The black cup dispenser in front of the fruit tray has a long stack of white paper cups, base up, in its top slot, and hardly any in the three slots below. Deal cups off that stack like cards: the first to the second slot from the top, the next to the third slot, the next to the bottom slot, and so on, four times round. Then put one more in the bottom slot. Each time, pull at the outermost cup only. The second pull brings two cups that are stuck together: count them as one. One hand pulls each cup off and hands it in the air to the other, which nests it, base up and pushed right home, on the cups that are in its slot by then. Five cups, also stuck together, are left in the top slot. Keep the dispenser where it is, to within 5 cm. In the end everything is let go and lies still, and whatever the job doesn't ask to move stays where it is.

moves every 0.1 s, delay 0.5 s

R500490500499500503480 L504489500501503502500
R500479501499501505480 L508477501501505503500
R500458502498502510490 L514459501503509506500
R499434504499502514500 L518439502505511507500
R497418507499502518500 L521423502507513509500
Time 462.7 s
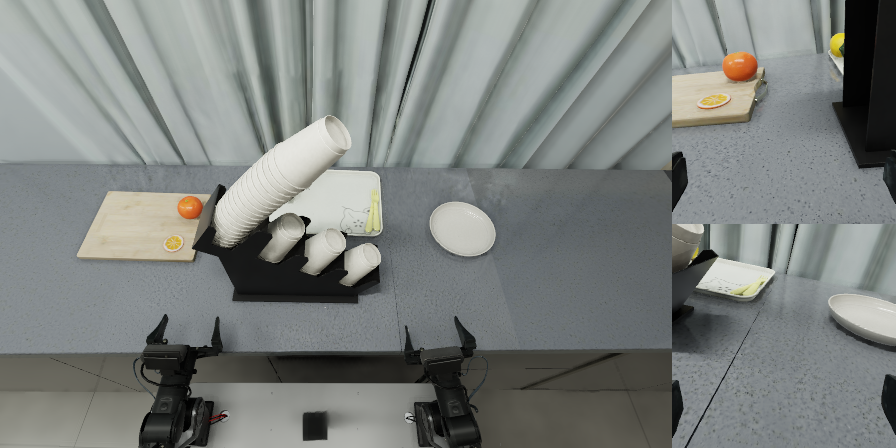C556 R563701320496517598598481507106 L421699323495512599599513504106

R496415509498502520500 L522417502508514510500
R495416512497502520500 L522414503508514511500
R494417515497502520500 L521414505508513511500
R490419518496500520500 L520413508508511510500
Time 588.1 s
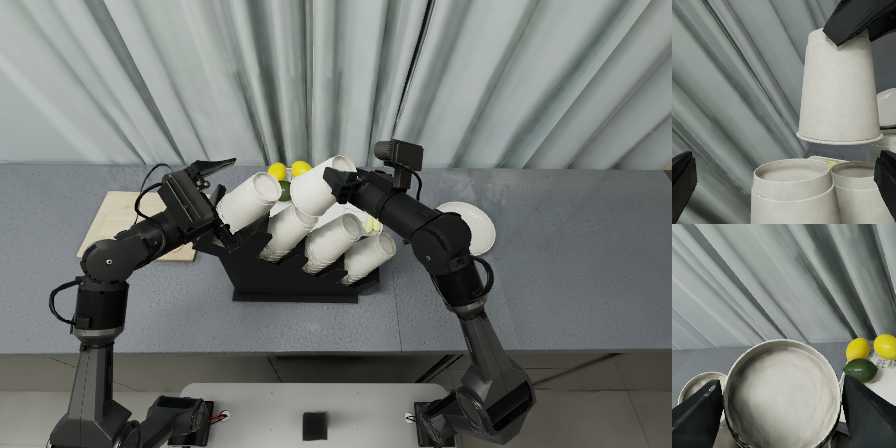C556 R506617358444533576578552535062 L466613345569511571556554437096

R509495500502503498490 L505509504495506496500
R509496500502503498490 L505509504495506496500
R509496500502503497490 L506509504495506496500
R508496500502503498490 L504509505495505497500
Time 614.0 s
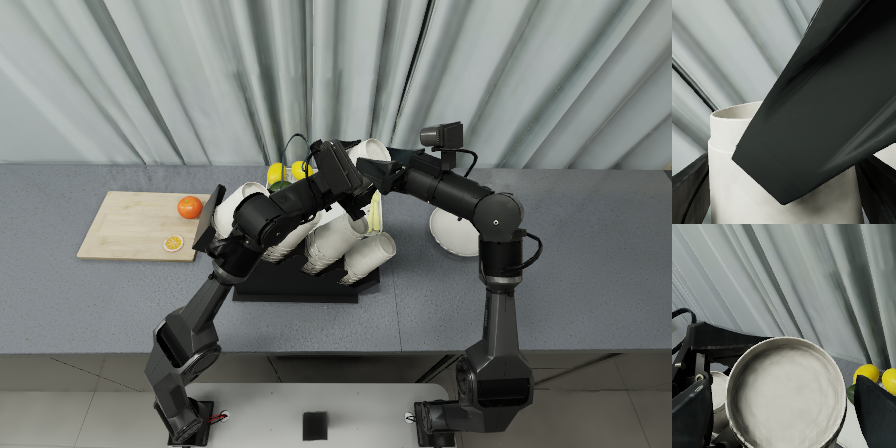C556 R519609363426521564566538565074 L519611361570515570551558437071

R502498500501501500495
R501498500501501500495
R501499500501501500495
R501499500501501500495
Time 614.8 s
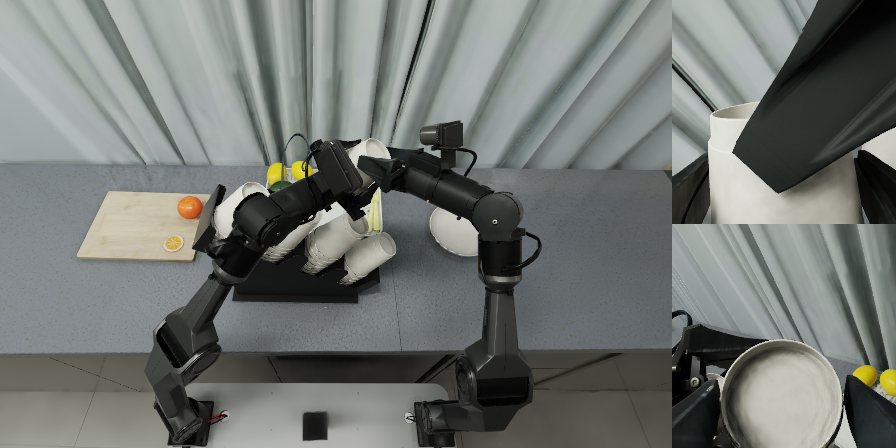C556 R519609363426521564567538564064 L519610361570515570551559437071

L492499491500500500512
L486496484
R507504500499502500490 L469496473498499501500
R514508502497504500490 L455497466496497501500
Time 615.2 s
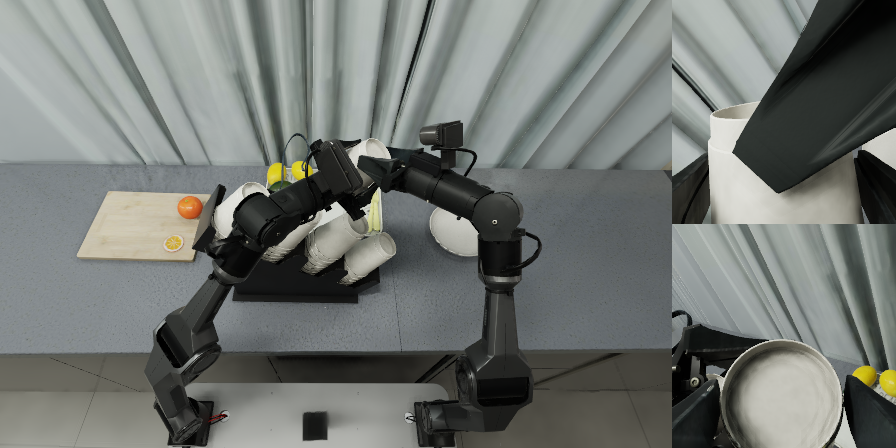C556 R519608363427521565567537564063 L519610361570515570551559437075

R531520505495507500490 L441505466493495502500
R544531507493509500490 L433515471490493503500
R552545506491510500490 L430525481488491505500
R552554503490509501490 L431532487486490505500
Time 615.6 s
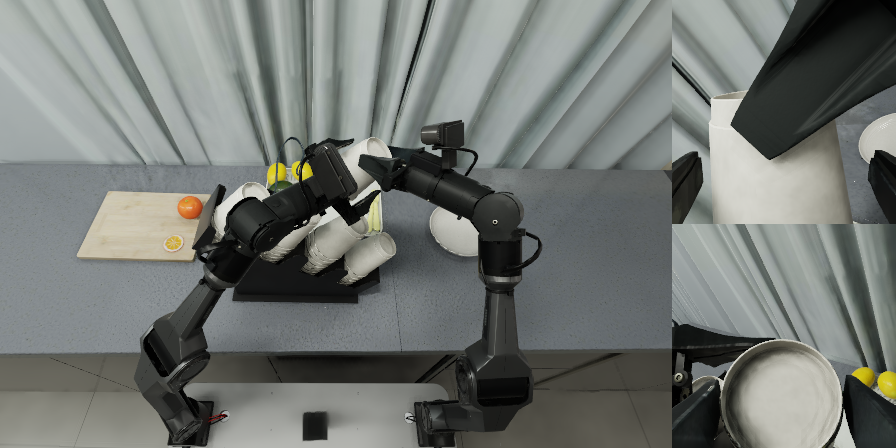C556 R520608363427520565568537564063 L516610357570516570550559436089

R545563497488507501490 L435537493486491506500
R539568493487505502490 L437540498486491506500
R526569489486502503490 L451537503488493506500
R515568485486500503490 L464534507488495504500
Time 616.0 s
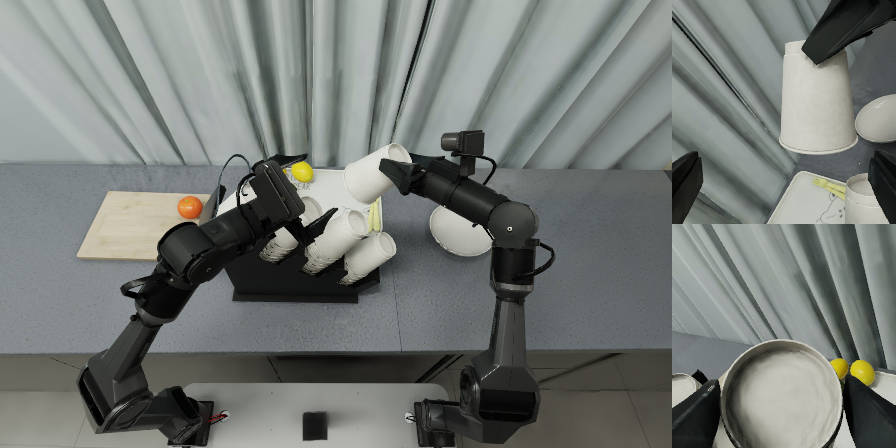C556 R532615365435524572574540554063 L494608345566519573553557437089

R500554486489497503490 L483528509490498503500
R490541487491496504490 L495523511490500501500
R488523491495495504490 L503519512491501500500
R489511494497495504490 L506518512492502499500
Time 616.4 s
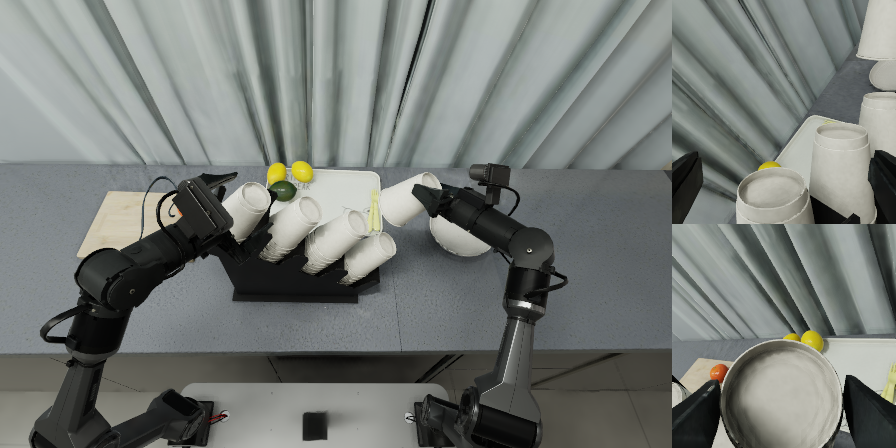C556 R551635364446533577581546537063 L468613341554528580560554441089

R489505495498494504490 L507516512493502499500
R488503495498494504490 L507516512493502499500
R488503495498494504490 L507516512493502499500
R488504495497494504490 L506515512493502499500
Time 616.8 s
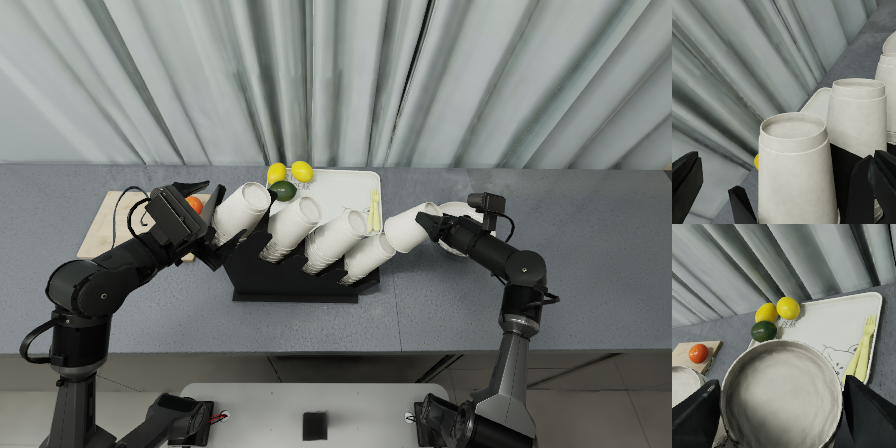C556 R554652361449541575582550529063 L459617341548533581561554442089

R490504495497494503490 L504512510494501500500
R492504496498495502490 L502507505497501500500
R495503498498497501490 L501503501
R498503500
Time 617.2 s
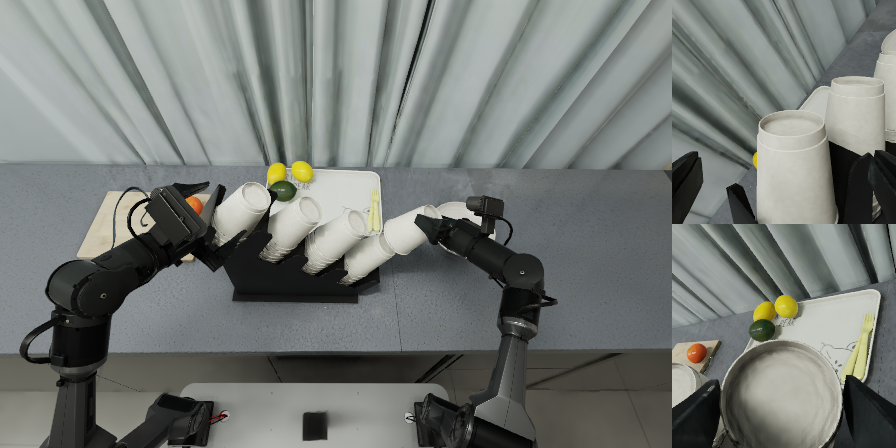C556 R554653360449540576582550528063 L459618341548533581561553441089

R500502501 L500498499
R501502501 L500497498
L500497499
L500498499
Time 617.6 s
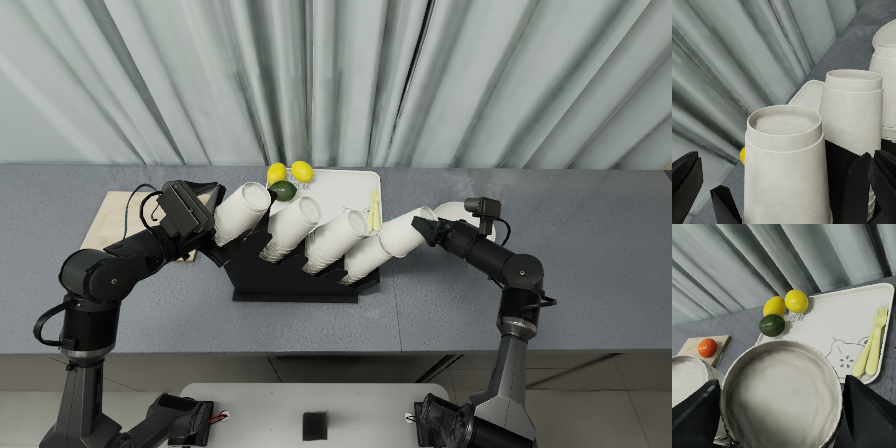C556 R552653359445540573579553531063 L460621344549538578561549438089

L500498499
L500498499
L500498499
L500498499
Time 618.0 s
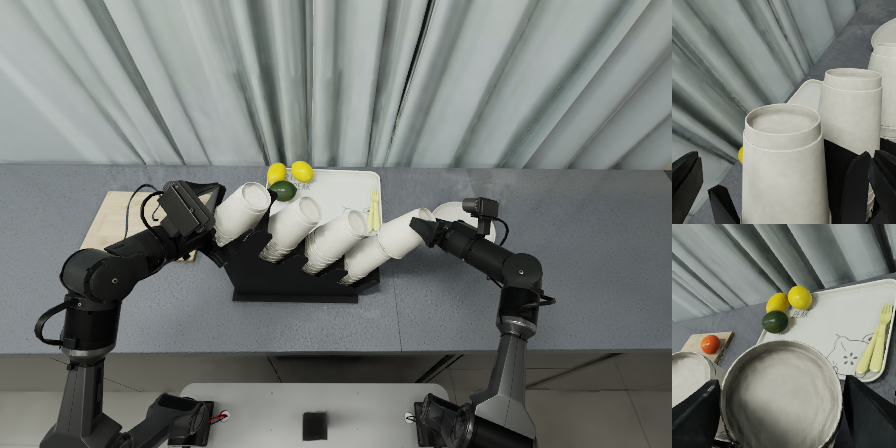C556 R551654359444540572578553532063 L460622344550538578561549437089

R494509501 L506503509501499498492
R487519501 L511507519501499497492
R478529501 L516513529500499497495
R472532499 L519518537
R470532499502501499490 L516517533
R470532499 L511514525
R477525500503501499490 L505508515
R483519499503501499490 L502504508
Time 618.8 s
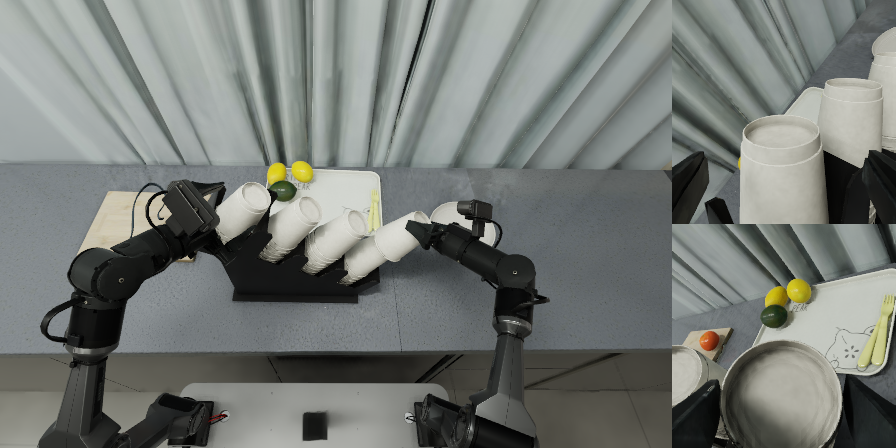C556 R549659359443542571578555530063 L463622346551535578561549438083

R490511499504500499490 L500503504
R492508498503499499490 L500502502
R495503498503499498490 L499502502
R497501497502499498490 L499502502
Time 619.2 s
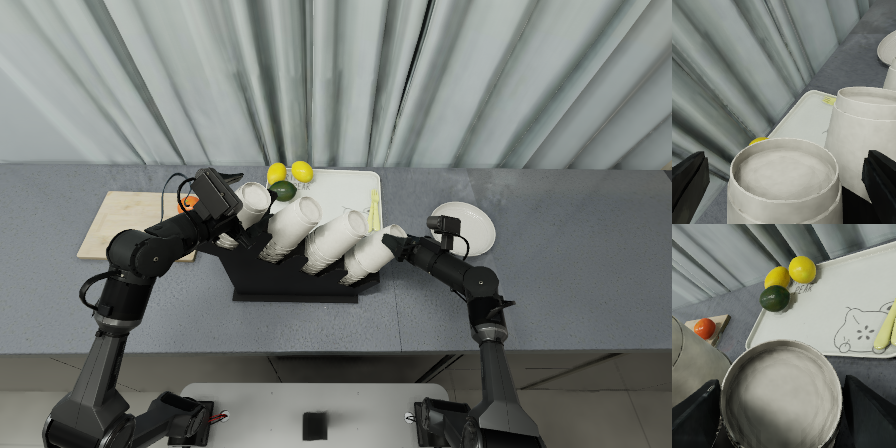C556 R538672359442543570578555530063 L468627355551536578562547437083

R497500497 L499502502
R497500496 L499502502
R497500496 L499501501
R497500496
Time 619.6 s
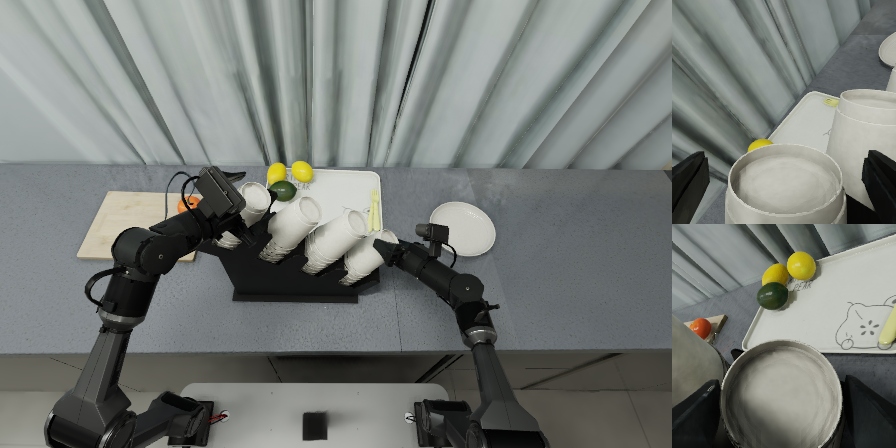C556 R535677360444541572578555530063 L469627356551536578562547437083

R498500497
R499500497
R499500498
hold
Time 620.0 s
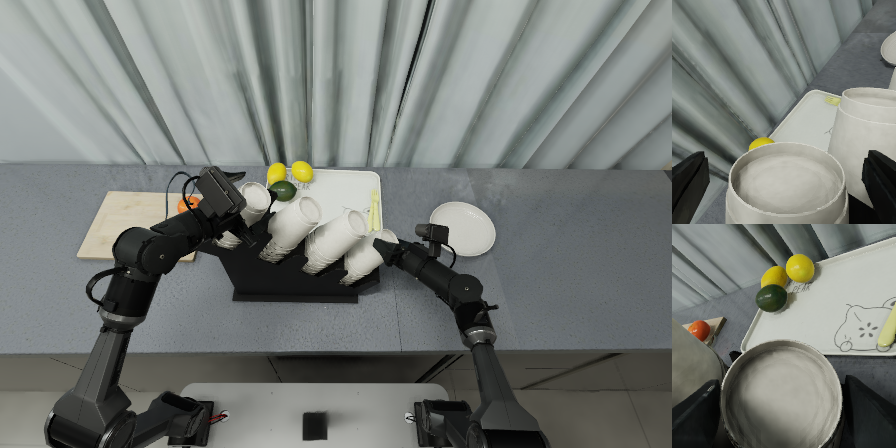C556 R535677360444540572578555530063 L469627357551536578562548438083

hold
hold
hold
R500501500500499500530 L500500500501500500470
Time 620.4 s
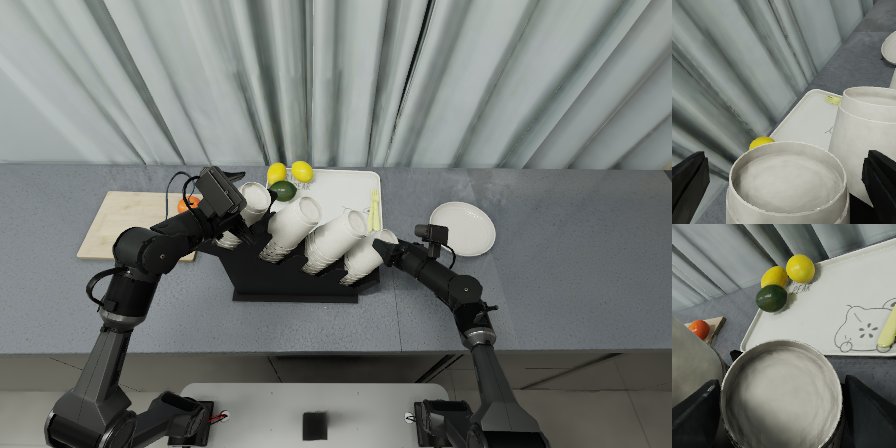C556 R535676360444540573578554530063 L469628357550536578562548438083

R500501500500499500530 L500500500501500500470
R500500500500499500520 L500500500500500500483
L500499499500500500493
L500499499500500500493
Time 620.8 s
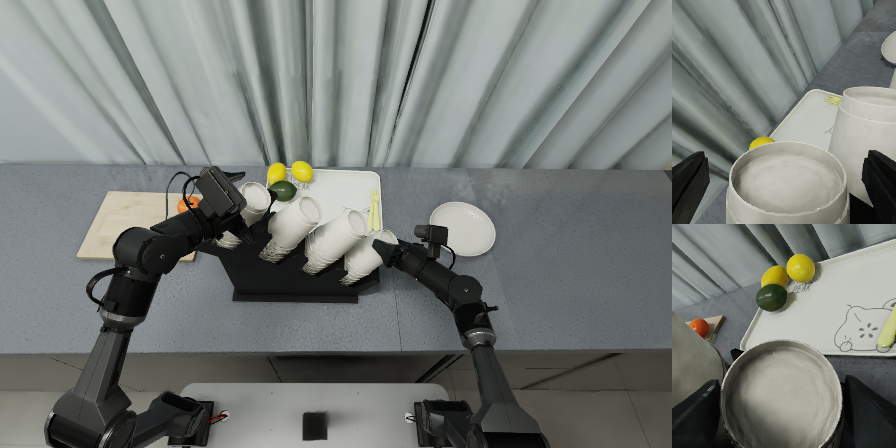C556 R534676360444540572579554531063 L469628357550536578562548438083

L500500499500500500493
hold
R505494500
R510488499
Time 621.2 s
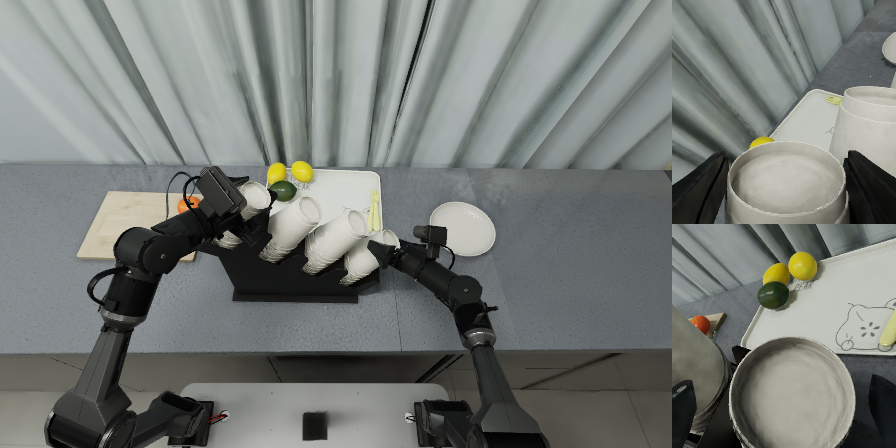C556 R534677359444541572579553532091 L469628357550536579563548438061

R517487489500502501500 L503496499
R522488479 L506491499500500502490
R520494475 L511487499500500506490
R516502474 L515486500500500510490
R509505484 L516491501500499514490
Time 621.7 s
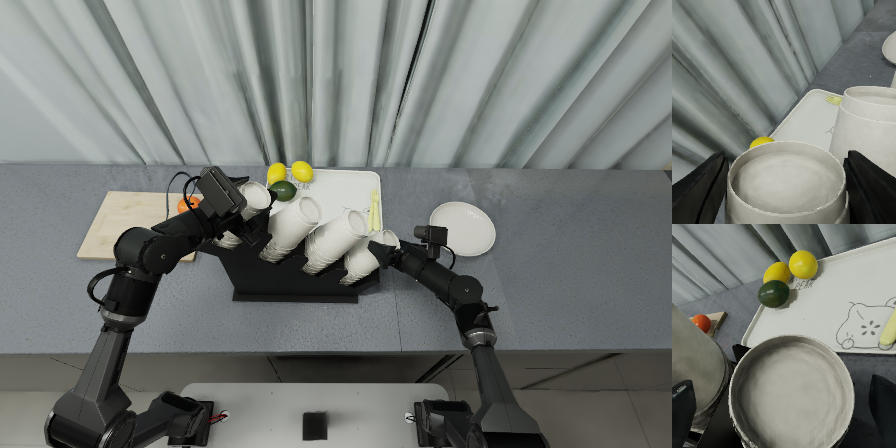C556 R535677359443541571578553532092 L469628357550536579562548438061

R504504492 L515496502500498517490
R501502498 L510501502500498516490
L505503502500497513490
L501502501500498508490
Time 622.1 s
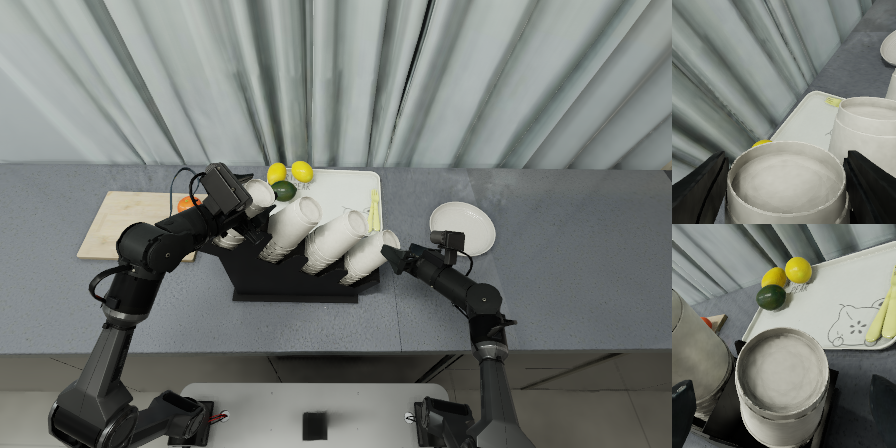C556 R541673353444540573579553531092 L472625357550538578560550438060

L499501501500498504490
L497500501
L497500501
L497500501
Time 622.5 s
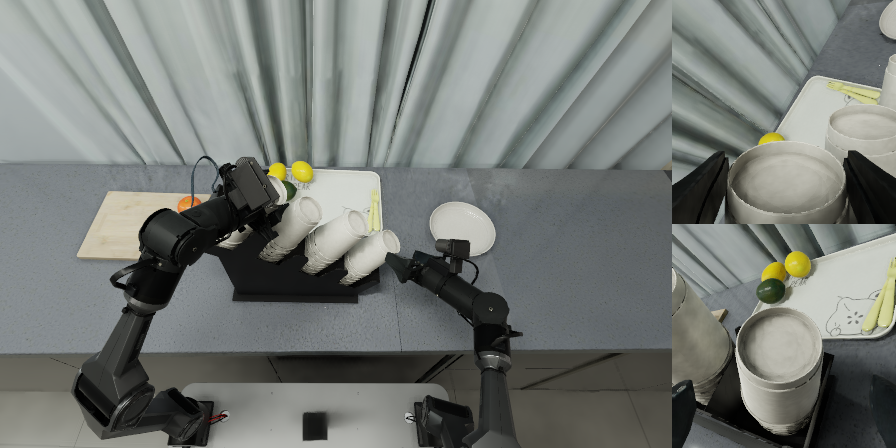C556 R543674350444540572579553531092 L478624357543545578550560438060

L497500501
L497500500
L498500500
L498500500
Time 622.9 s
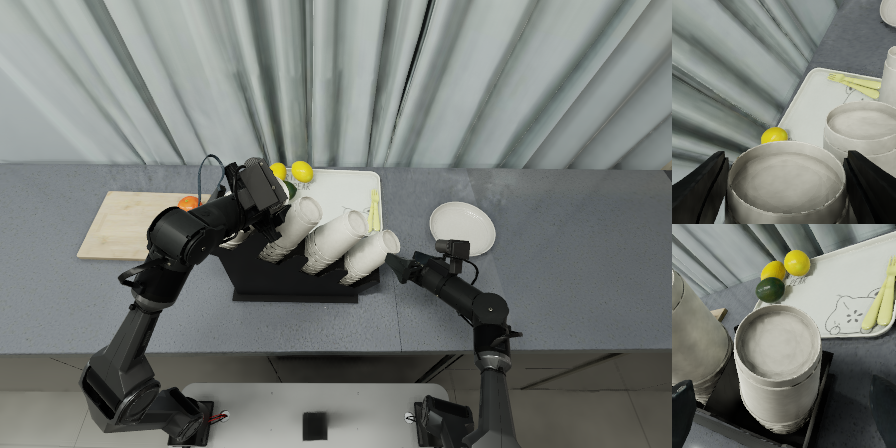C556 R543674350444541572579554531092 L479624357541547578548562438060

L498499500
hold
hold
hold
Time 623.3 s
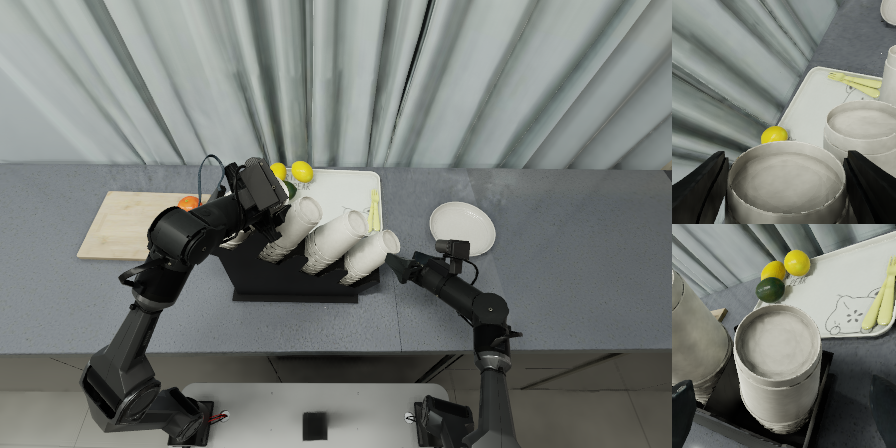C556 R543674350444541572579554531092 L479624357540547578548562438060

hold
L499499501500500500527
L499499501500500500527
L499500501500500500518
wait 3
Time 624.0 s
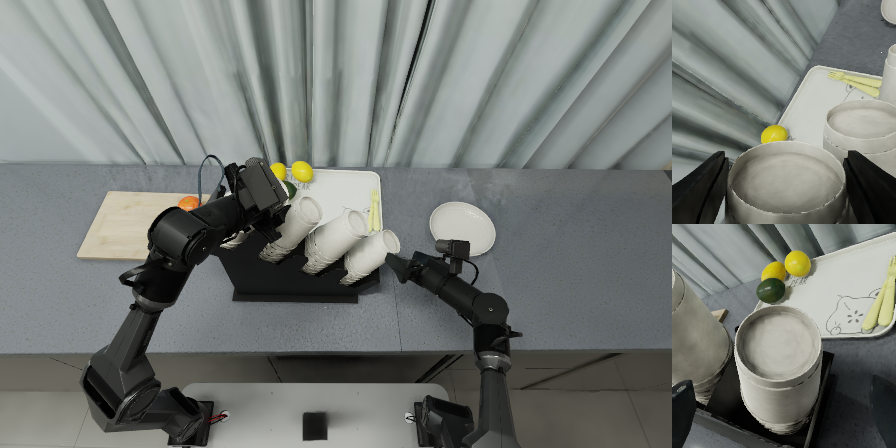C556 R543674350444540572578554531092 L479624357540547579548562438064

hold
L501501500501502499500
L501501500501503498500
L499501498502507494500
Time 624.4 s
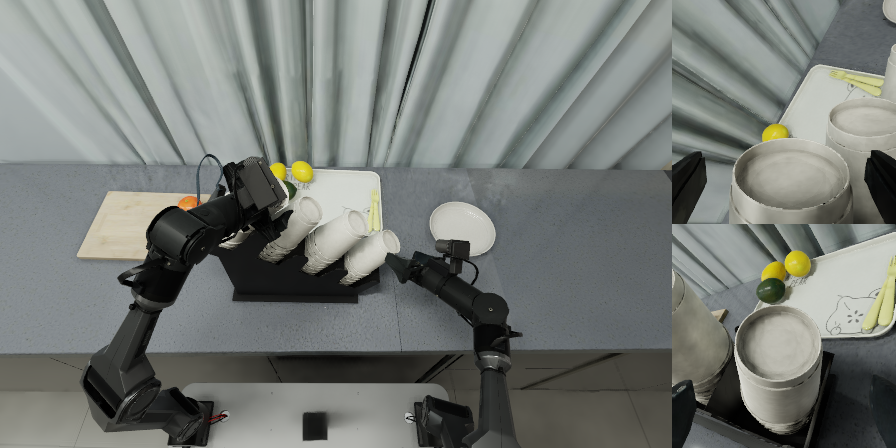C556 R543674350444540572578554531092 L479624357539547579548562438086

L496499496504510491500
L495498495505513488500
L497497494506514487500
L498498494506515486500
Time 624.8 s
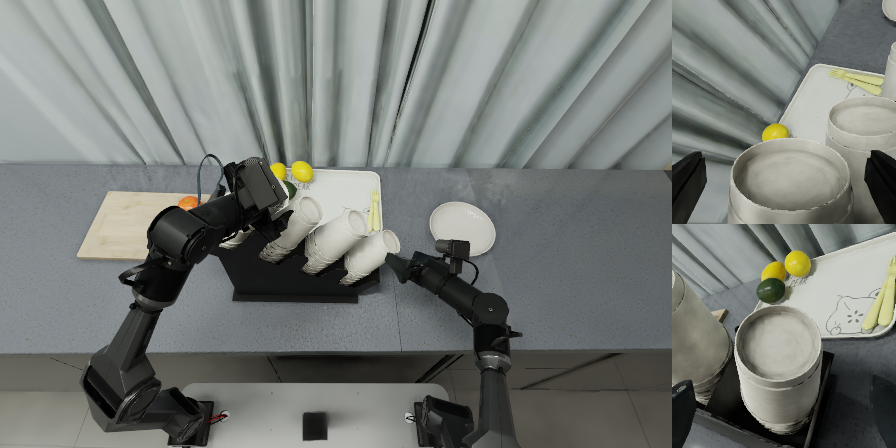C556 R543674350444540572578554531092 L479625357540548578547562438086

L498498493505515486500
L500497493505514487500
L502495493504513487500
L504494493503511489500
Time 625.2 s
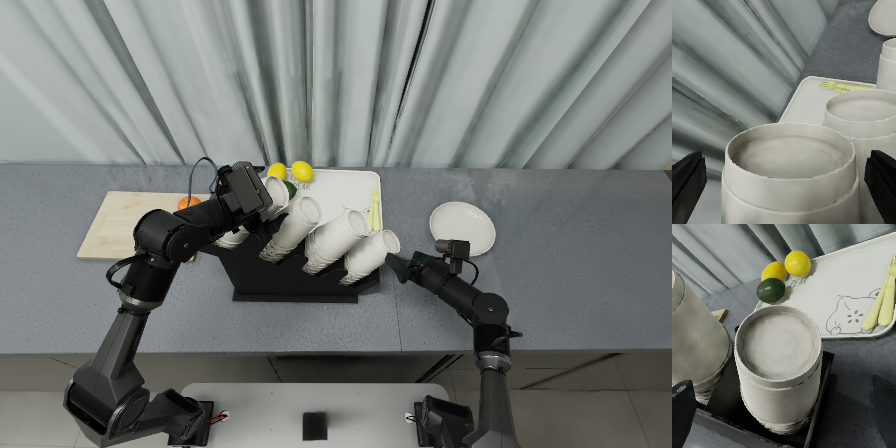C556 R543674350444540572578554531092 L476628358550543575546560434086

L506494492502509490500
L508495491500508492500
L509495491499506494500
L509495491498505495500
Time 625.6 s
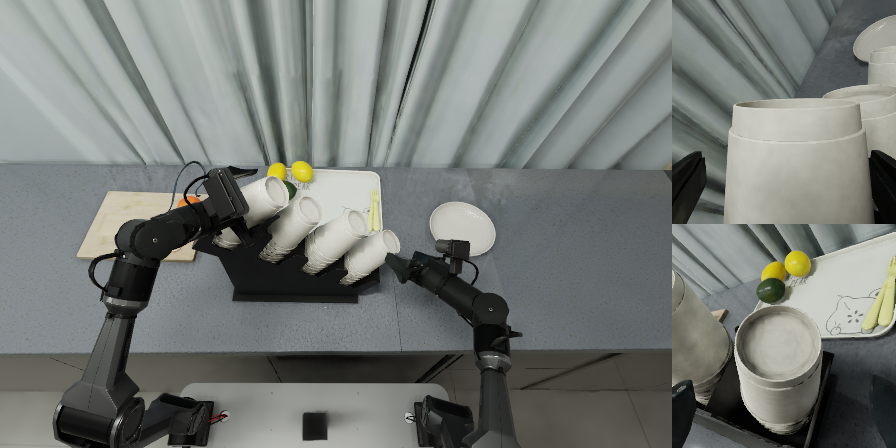C556 R543674350444540572578554531092 L472629357564533569544558431086

L509496491497505495500
L509496491497505495500
L508496492498504495500
L505497495499503496500
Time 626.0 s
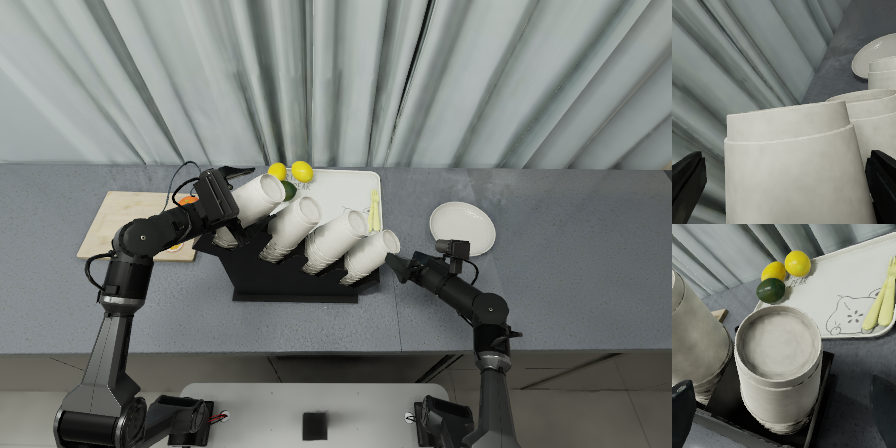C556 R543674350444540572578554531092 L471628357569527567543559432086

L503498497
L501500498
hold
hold
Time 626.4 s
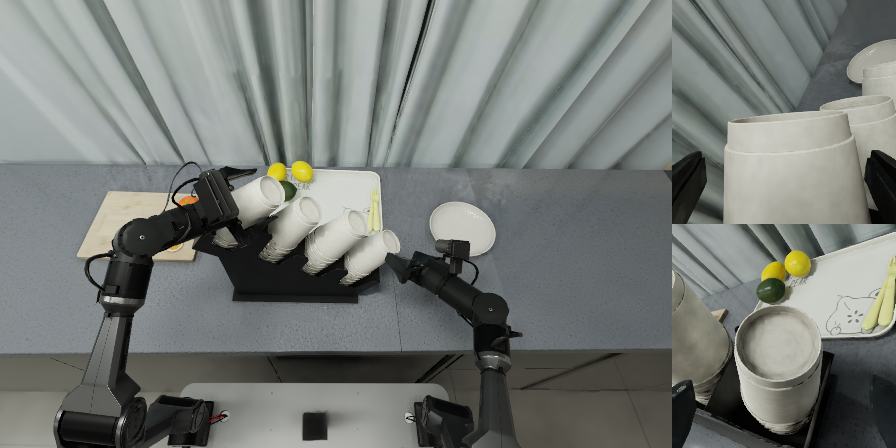C556 R543674350444540572578554531092 L472628356571526565543557430086

hold
hold
hold
hold
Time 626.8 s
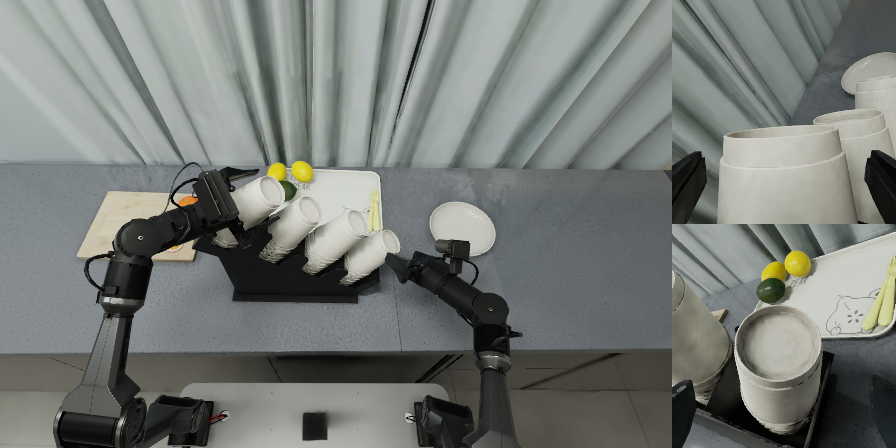C556 R543674350444540572578554531092 L473627355573524563543555429086

hold
R500500500500500500492 L500500500500500500477
R500500500500500500492 L500500500500500500477
L500500500500500500487
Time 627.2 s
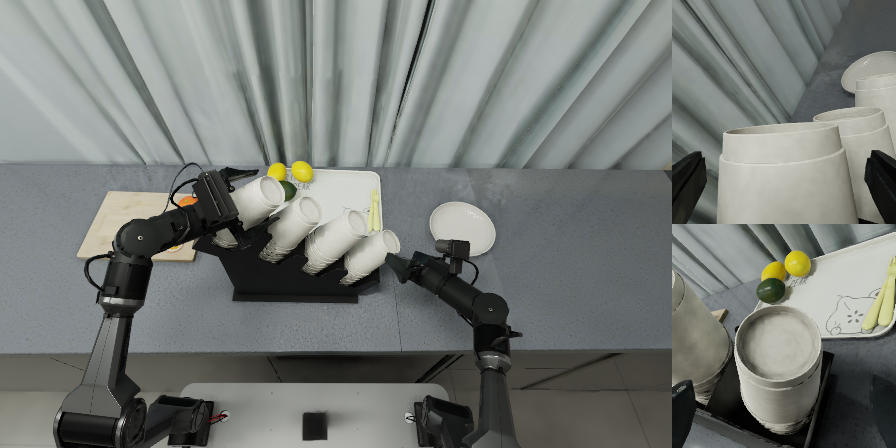C556 R543674350444540572578554531092 L473627355573525563543555429086

hold
hold
hold
R498490499 L500500500500500500506
R495480497501499502500
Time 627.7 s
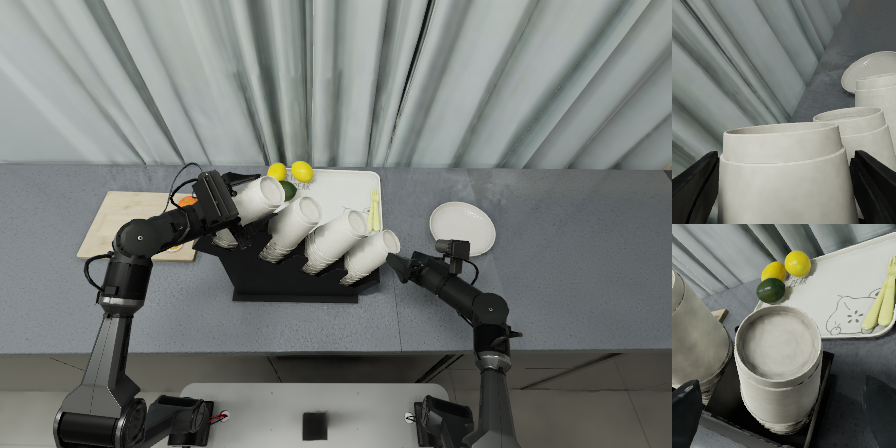C556 R543674350444540572578554531084 L473627355573524563543555429068

R489457495503499504500 L504496500
R482438492505498504500 L508493500
R476424489505497505500 L521479501
R474419488504497505500 L531467503
R474419489504498506500 L535461505
R475419491504500506500 L534461505
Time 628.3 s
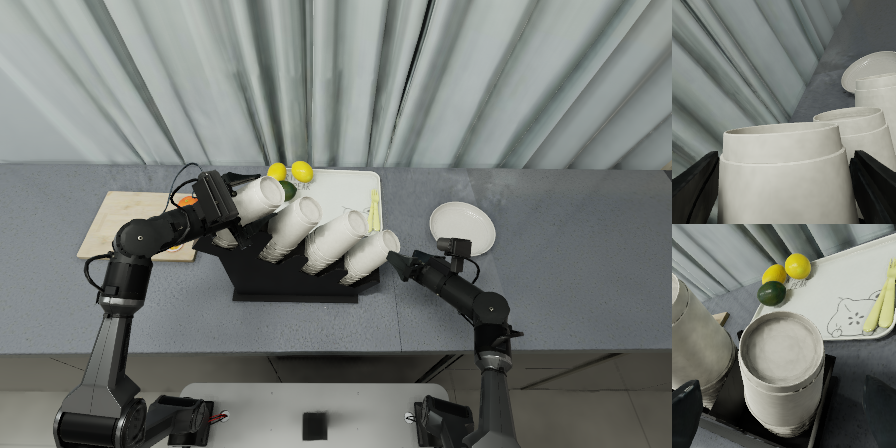C556 R543671350444539573578555530084 L473627355573524563543555429067

R475422496504501507500 L532465499500498500500
R475422499505502507500 L531467492503498501500
R476428503505502507500 L538475490505498500500
R478433505506503507500 L545482490507497500500
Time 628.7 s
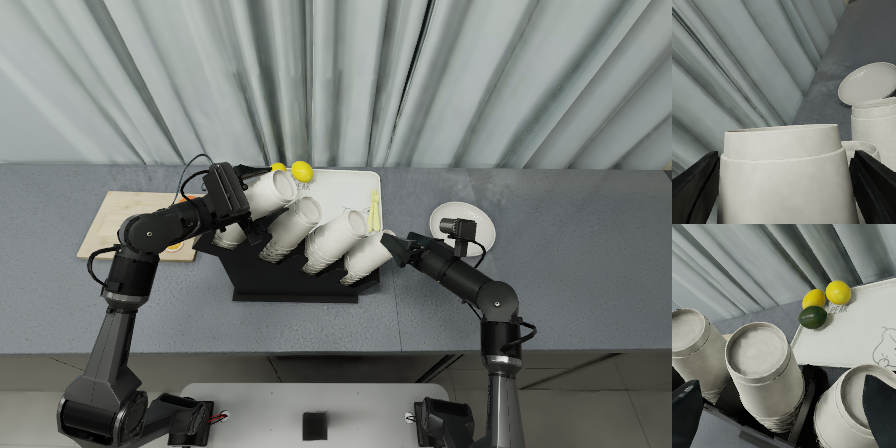C556 R534647347439532572573557537084 L481619353575524562541556428068

R483451510506504506500 L540489496508497499500
R487464513506505505500 L532493502508496499500
R495476513506506504500 L515489506508495497500
R502481510506506503500 L502484506508495496500
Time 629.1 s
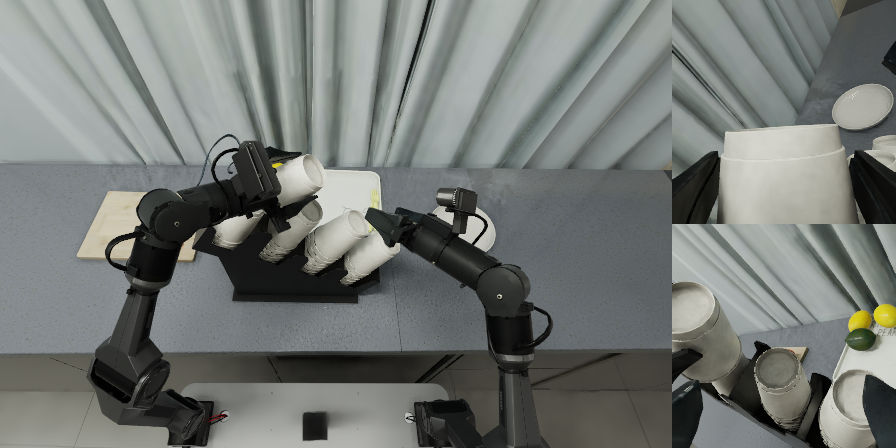C556 R523622344433526570568560542084 L494609351576526559539556426067

R507482507507506503500 L494481506508495496500
R508480505508506503500 L492481505508495496500
R508480505508506503500 L492482505507495496500
R508481505508506503500 L492482504507495497500
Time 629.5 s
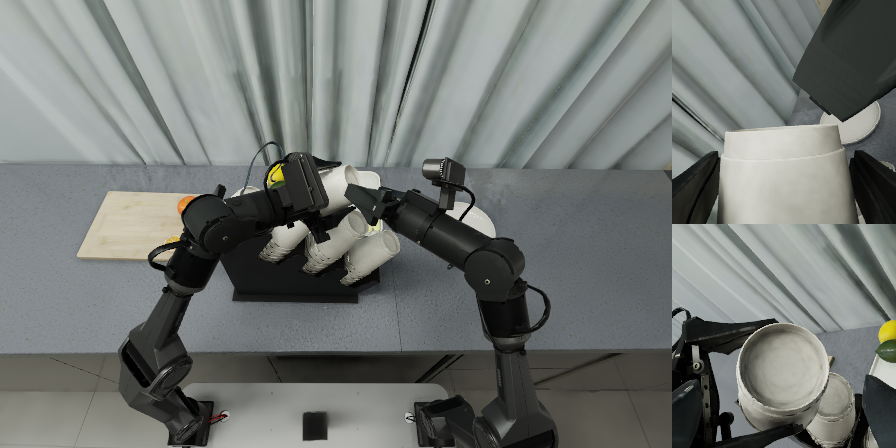C556 R514611345431524568564563543084 L510611347577528558535558426067

R507483505508505503500 L492485503506496497500
R505487504506504503500 L494487500504498498500
R503491502504502502500 L496491500503499498500
R502495500 L497496499
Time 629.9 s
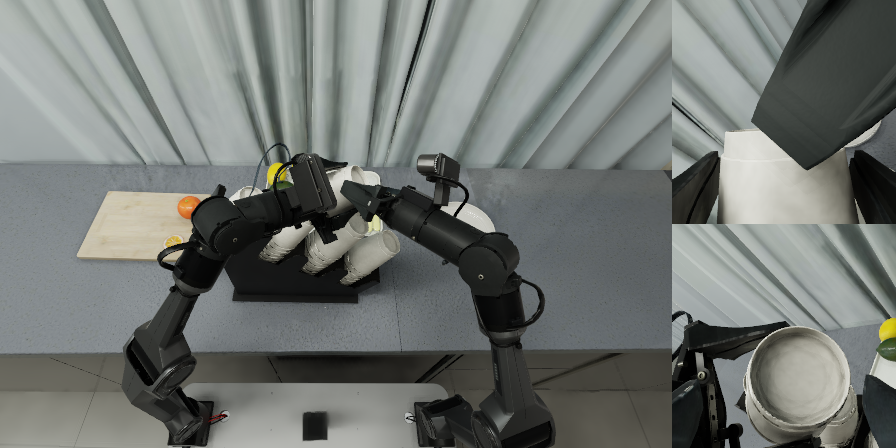C556 R514611346431525568565564542084 L511611347577526559536558427067

R501497499
R501498499
R501498499 L501502501
L501502501
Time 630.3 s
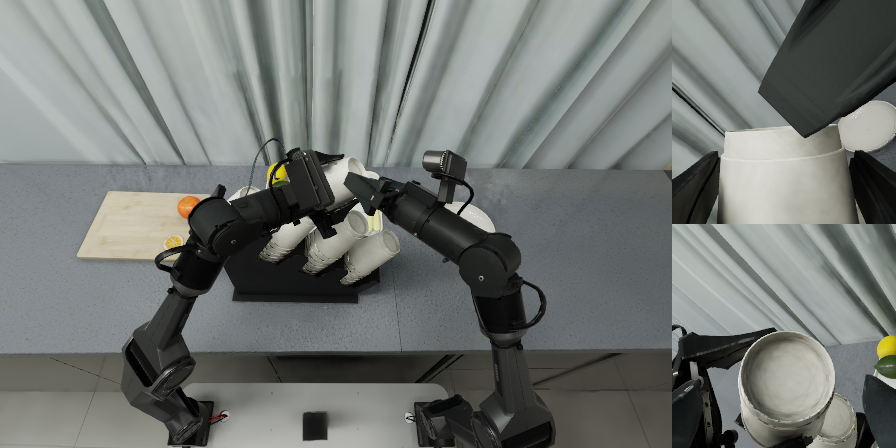C556 R515607347434520572565563543084 L510607348575521562539561431067

L501502501
L501502501
L501502501
hold
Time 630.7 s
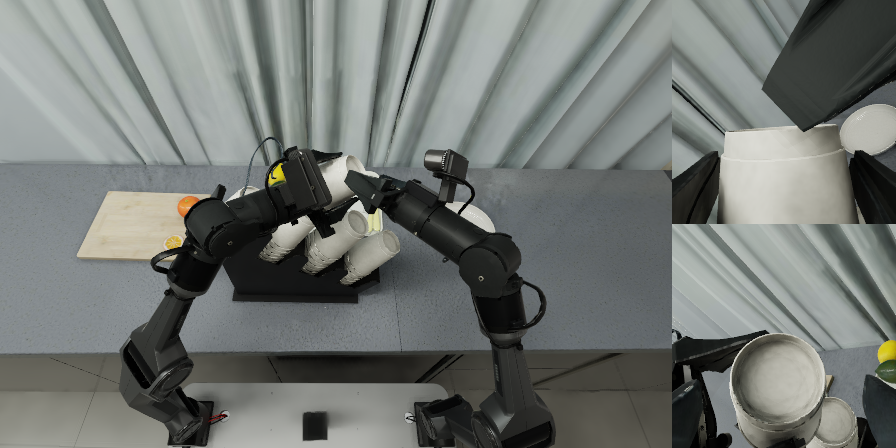C556 R515607348434519573565562543084 L509606348575520563540561432067

hold
hold
R492503504499499502495
R485506509498497504495
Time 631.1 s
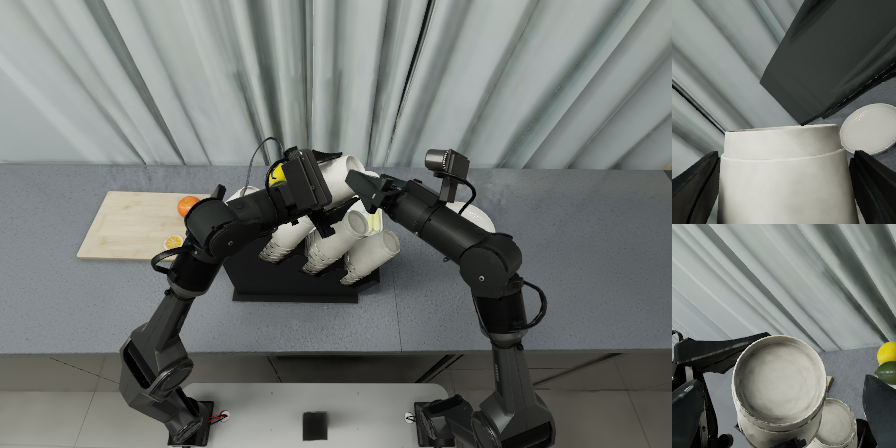C556 R515606348434518573565562543084 L509606348575520563540561432067

R482507513498498504495
R482511516497499502495
R487512514497500501495
R493511511497500500495
R495509507497500499495
R496508505498500499495
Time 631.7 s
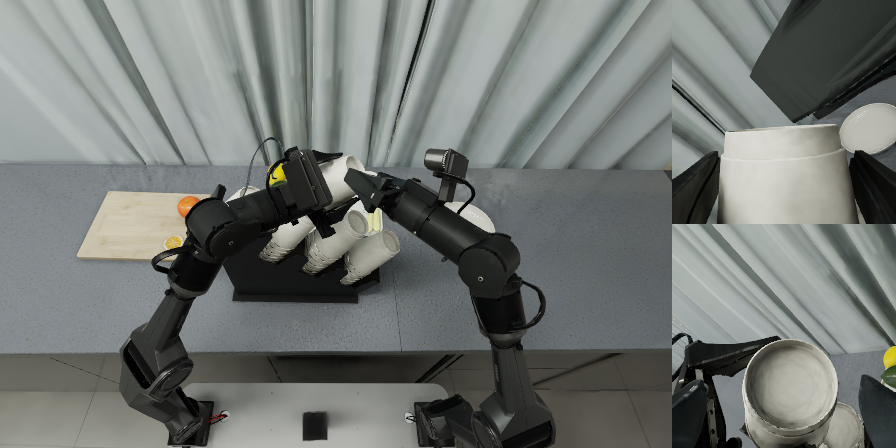C556 R513605348433515572563563545079 L509606348575520563540561432067

R496507504498500500495
R497506504498500500495
R497505503498500500495
R497504502498500500495
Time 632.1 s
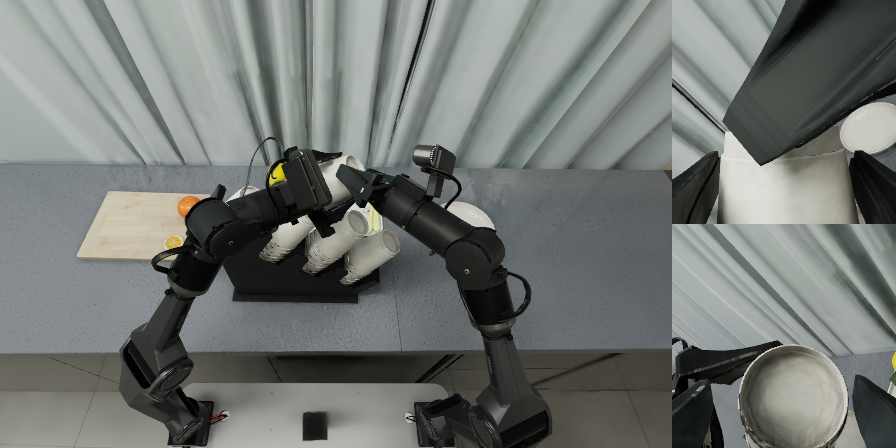C556 R511606351432515572562564545072 L509606348575520563540562432067

R498503501499499500495
R499501500500499500495
R499501500500499500495
R499501500500500500493 L499500498500500500521
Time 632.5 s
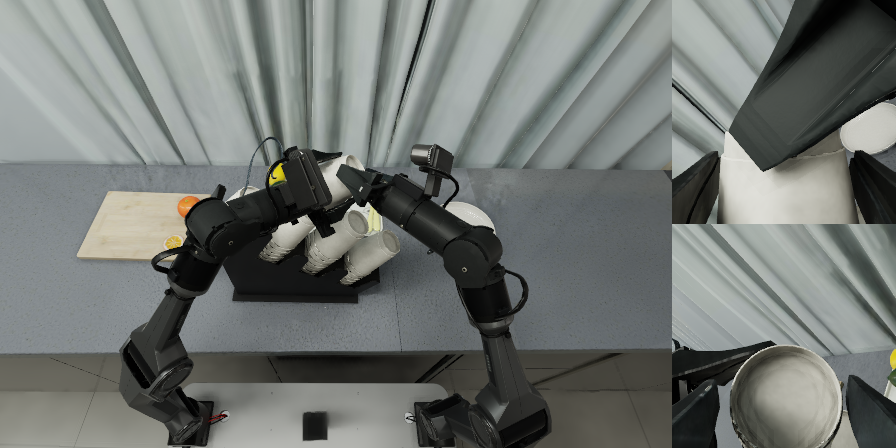C556 R510607352433516572562564544065 L509606348575520563540562432067

L498500497500500500521
R501500500500500500504 L487496489500500500512
R503499500 L475491480
R515505503499502498500 L460485467
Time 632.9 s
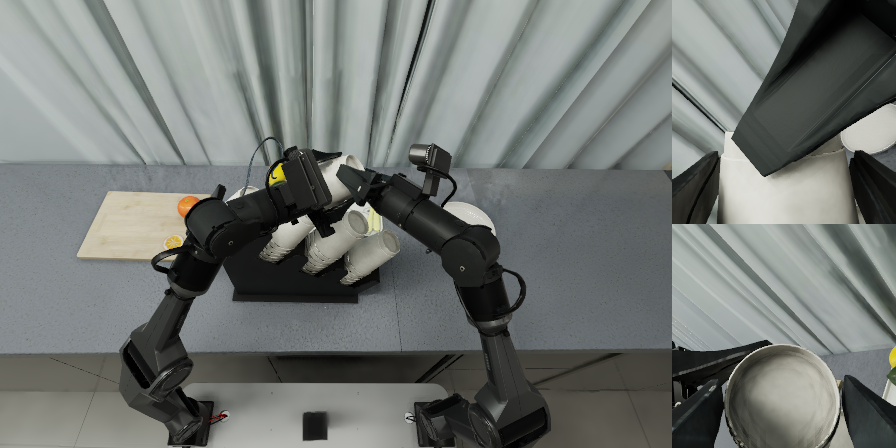C556 R510608352433516572562565544061 L509606348575520563540562432067

R526511505498504496500 L449482458500500500500
R542523506496505493500 L453485462
R553530505496505492500 L461491469
R559538504496504491500 L478500484
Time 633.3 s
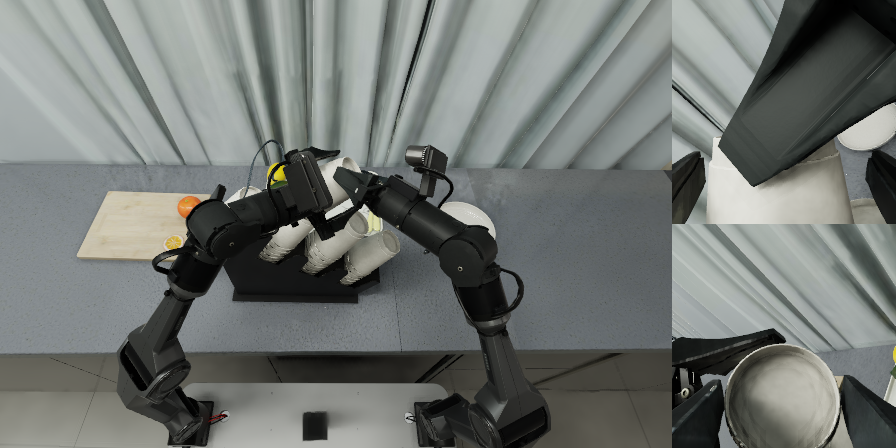C556 R509609351432517571562565544061 L508608347575522562539562431087

R558543504495503491500 L492507495497500502500
R555549503494502491500 L500510503497500502500
R551553503493501491500 L503510506497500502500
R541555502493499492500 L503508506498500502500
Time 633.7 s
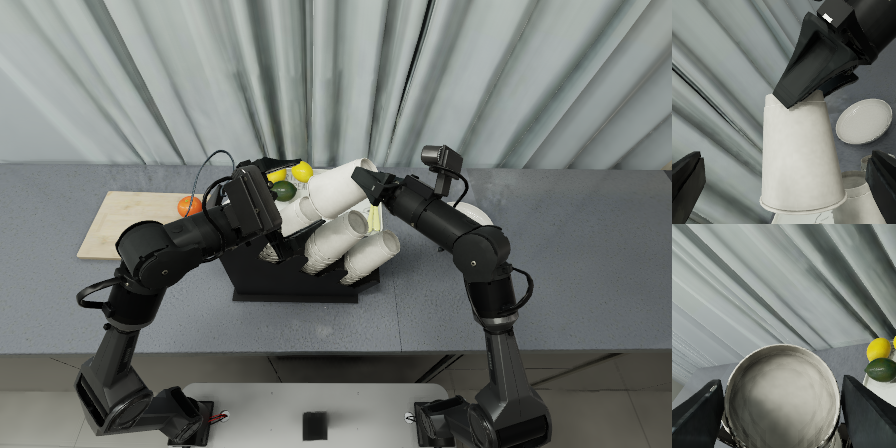C556 R520614355437522574567564538061 L493600334575518563540562433087

R531555501493498493500 L503506505
R514545498495497495500 L503506505
R501535495496496498500 L503506504
R493517493498495500500 L503506504
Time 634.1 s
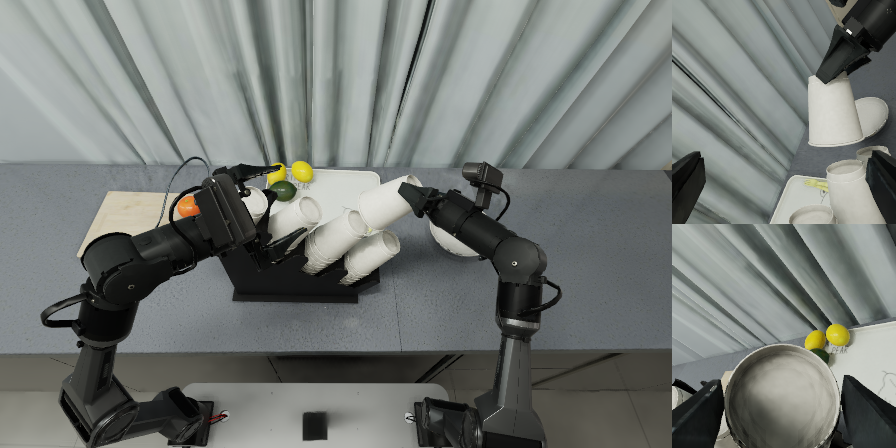C556 R543629358446533578576559527061 L488598330576519563540562433087

R492505493499496502500 L503505503
R491498493500496503500 L502504503
R491498493500496503500 L501503502
R490498493499495503500 L501501501
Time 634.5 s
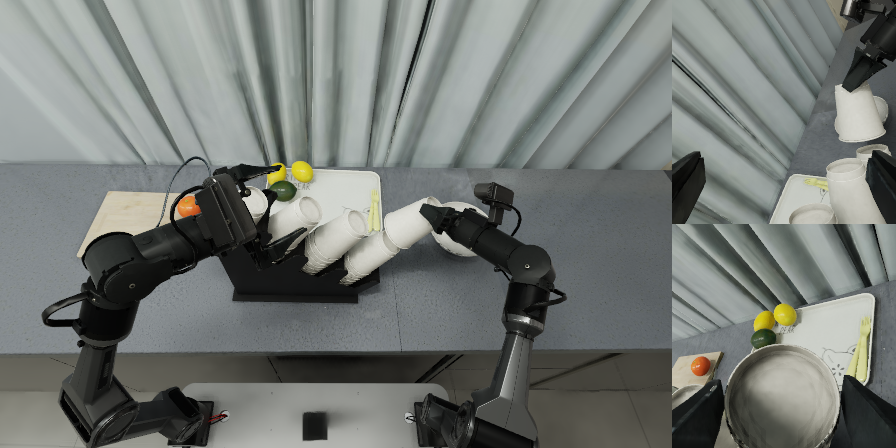C556 R555647360453543577582553521061 L488599330575519563540562433087

R490498493499495503500
R491498494499496503500
R494499495499497502500 L499498498
R496500497 L499497498
